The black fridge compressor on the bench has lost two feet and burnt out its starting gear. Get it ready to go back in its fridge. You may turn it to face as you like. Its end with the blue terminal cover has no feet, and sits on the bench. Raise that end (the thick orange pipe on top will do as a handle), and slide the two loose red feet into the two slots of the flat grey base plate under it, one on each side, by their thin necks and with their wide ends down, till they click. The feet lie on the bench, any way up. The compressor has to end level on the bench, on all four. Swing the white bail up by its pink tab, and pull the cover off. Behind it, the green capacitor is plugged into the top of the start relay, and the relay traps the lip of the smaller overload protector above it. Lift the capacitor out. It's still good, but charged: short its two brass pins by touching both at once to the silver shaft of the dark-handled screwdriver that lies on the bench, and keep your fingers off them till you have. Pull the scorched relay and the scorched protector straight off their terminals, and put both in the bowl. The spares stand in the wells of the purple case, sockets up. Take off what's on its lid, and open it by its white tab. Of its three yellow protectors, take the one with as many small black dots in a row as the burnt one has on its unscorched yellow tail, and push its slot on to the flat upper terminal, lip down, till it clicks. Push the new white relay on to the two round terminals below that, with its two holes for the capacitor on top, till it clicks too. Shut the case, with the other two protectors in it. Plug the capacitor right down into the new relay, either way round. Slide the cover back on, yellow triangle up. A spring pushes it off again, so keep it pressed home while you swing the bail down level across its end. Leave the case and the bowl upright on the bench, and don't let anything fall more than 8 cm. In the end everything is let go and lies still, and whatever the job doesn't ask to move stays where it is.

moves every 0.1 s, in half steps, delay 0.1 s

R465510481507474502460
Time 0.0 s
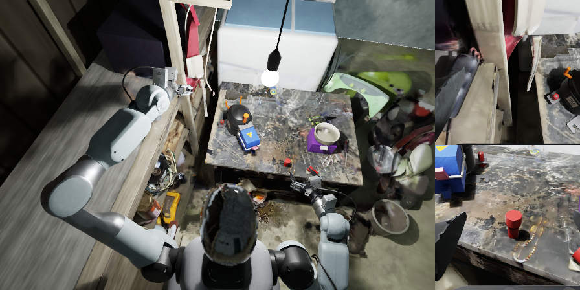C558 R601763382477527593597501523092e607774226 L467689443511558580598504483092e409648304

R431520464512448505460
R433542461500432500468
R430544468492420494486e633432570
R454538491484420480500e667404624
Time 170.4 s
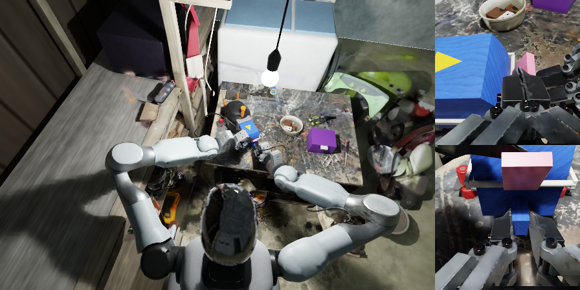C558 R551776424464545582592500540014e646712309 L553763421574549546544517412000e422687351

R501496504 L502512487
R501496502 L502512487
R501496502 L502512487
R501496504 L501510489
R501496504 L501510489
R501496502 L501510489
R501496502 L501510489
R501496504 L501510489
R501496504 L501510489
R501496502 L501510489
R501496502 L501510489
R501496504 L501510489
R501496504500500500527 L499486488
R501496502500500500527 L498462486
R512484469498500501523 L476434474
R528474438498502501509 L453414468
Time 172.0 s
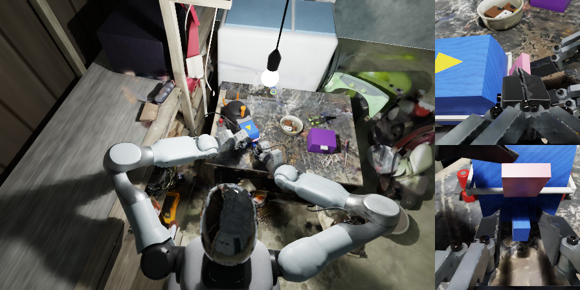C558 R552774423464544582592500540035e646712307 L551760418573551545543516411000e420685349

R530468423 L445420476
R521470423 L455432482
R509486452 L474460491
R498500480 L491476505
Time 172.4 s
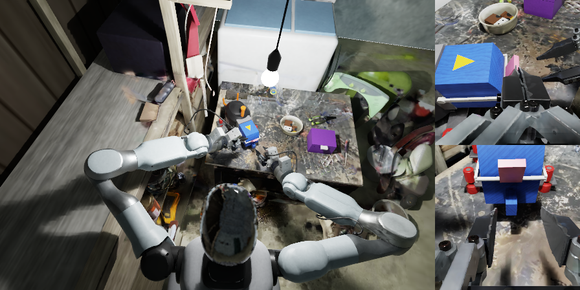C558 R558767412465544583592501538040e651711293 L543748412574551544542516411000e411680340

R495508491 L496488507
R498508492 L496486509
R498508494 L496486509
R498508494 L497486511
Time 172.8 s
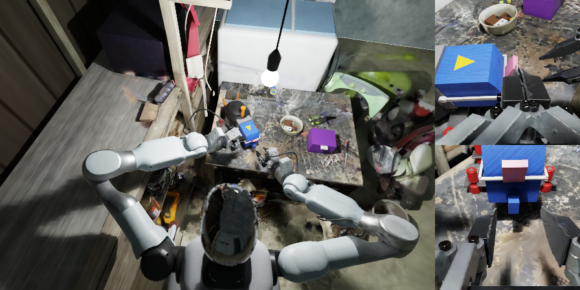C558 R558767410465544583592501539040e651712291 L542747412574551544542516411000e410679339

R498506494 L496490509
R499504496 L498494507
L499496504
L499496502
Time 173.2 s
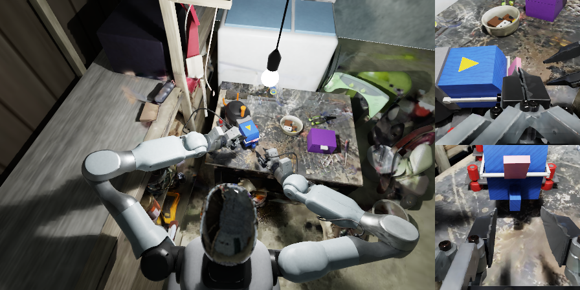C558 R557768410465545582592501539040e651712291 L542746412574551545543516411000e410679339

hold
hold
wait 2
L500500500498500501540
L500500500498500501540
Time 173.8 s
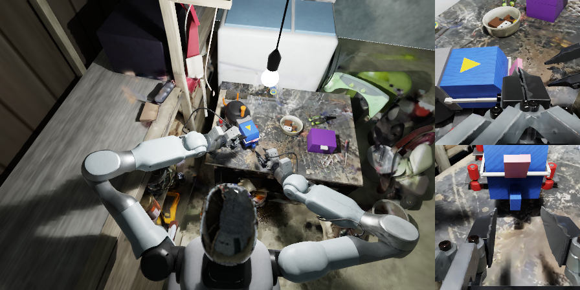C558 R557768410465545582592501539040e651712291 L542746413574551545543516411003e409679339

L500500500501500502539
L501502498501500502520
L501502498500500500507
hold
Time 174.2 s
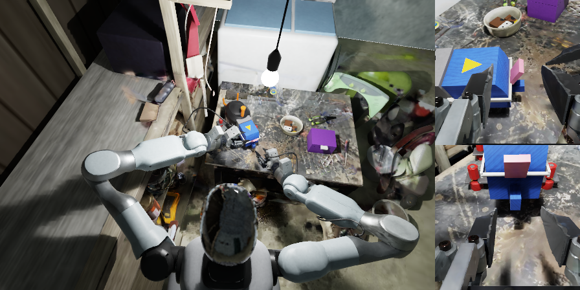C558 R557768410465545582592501539040e651712291 L541746413573551545543516411043e410679339

hold
hold
hold
hold
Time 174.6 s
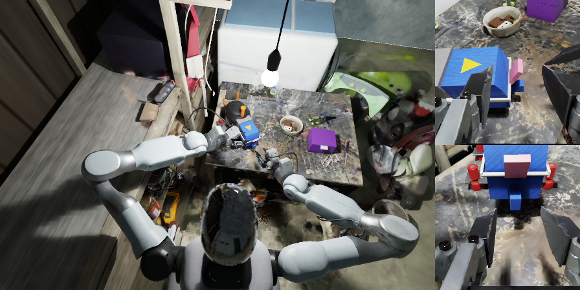C558 R557768410465545582592501539040e651712291 L542746413573551545543516411044e410679339

hold
hold
hold
hold
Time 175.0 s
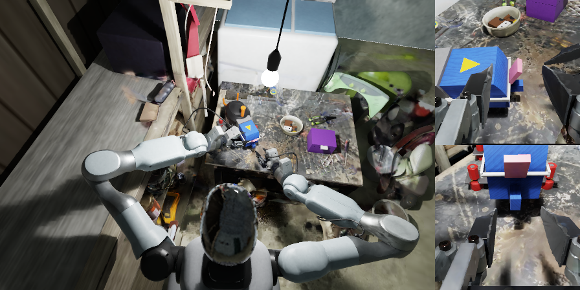C558 R557768410465545582592501539040e651712291 L542746413574551545543516411044e410679339

hold
hold
hold
hold
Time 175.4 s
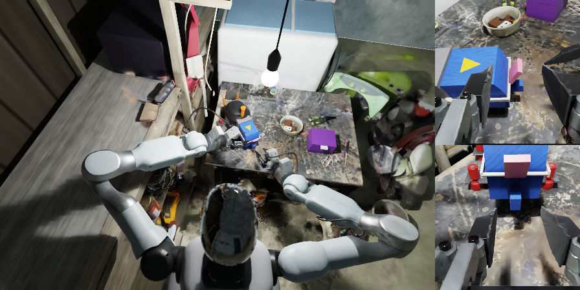C558 R557768410465545582592501539040e651712291 L542746413574551545543516411044e410679339

done
